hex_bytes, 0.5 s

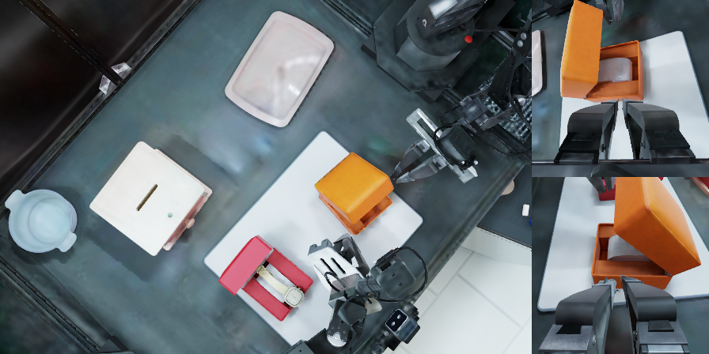R 245 771 79, -65 52 -56, -66 -2 75, 0. L 146 752 -40, 30 72 63, 63 34 -70, 3. Camera 848, 0 100 10, 100 0 0

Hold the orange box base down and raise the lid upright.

8077FD7FB800800800FFF8078047F9800800800F3C
